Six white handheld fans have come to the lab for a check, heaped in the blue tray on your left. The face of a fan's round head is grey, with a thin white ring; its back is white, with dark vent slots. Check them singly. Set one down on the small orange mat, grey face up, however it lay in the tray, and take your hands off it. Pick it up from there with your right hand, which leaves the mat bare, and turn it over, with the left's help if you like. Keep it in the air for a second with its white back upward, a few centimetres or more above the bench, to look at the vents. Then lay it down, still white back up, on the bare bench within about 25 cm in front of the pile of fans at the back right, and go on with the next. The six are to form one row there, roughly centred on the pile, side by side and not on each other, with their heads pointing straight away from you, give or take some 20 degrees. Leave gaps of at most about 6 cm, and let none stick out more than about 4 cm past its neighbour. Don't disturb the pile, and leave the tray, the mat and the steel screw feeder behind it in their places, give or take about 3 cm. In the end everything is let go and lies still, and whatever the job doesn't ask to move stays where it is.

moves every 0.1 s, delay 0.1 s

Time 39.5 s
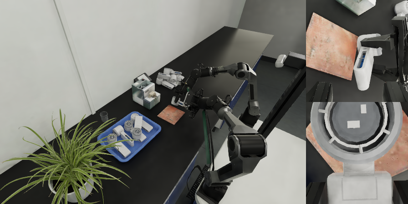C540 R544686469459588476587545518044 L550655438464560572536438570040

R505484484484506501490 L511497515502503499500
R504485485484505501490 L511497514502502499500
R504486485485504500490 L510495513503502499500
R503488485487503500490 L509495510503502499500
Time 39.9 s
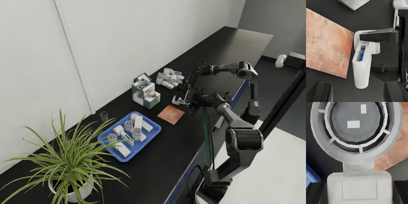C540 R545683468457585470588547508044 L552657443465561572536438570040

R503487485487503501490 L508494508503502500500
R502485485487503501490 L509494508503502500500
R502485485487503501490 L509493508503502500500
R503485485487503501490 L509493508503502500500
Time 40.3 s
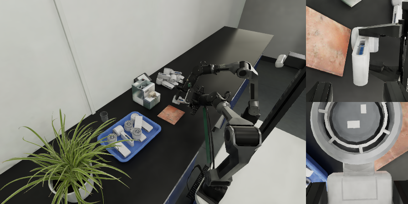C540 R545681468455583467588548502044 L554657445466561572536438570040

R502487485489502501490 L507493506503502500500
R502489486490501501490 L505492503503502500500
R503492485491500500490 L504492501503502500500
R503493486491500500490 L504491501503502500500
